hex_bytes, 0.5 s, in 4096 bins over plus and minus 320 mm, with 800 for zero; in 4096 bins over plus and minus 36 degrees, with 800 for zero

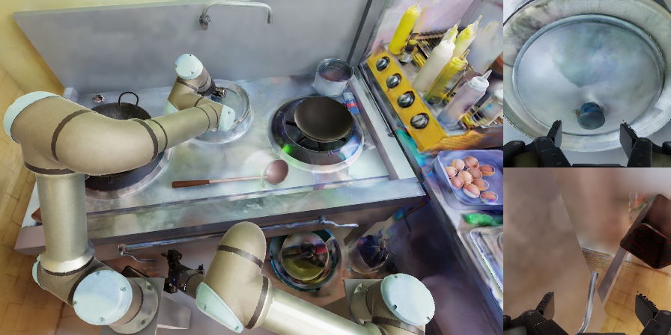R -343 1116 243, -73 56 40, -11 48 -87, 88. L -153 799 856, 11 84 53, -97 -3 25, 66. Camera 944, 1 85 53, 100 -1 0

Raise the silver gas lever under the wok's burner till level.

82F8378B18187189200008008008008008008003FD
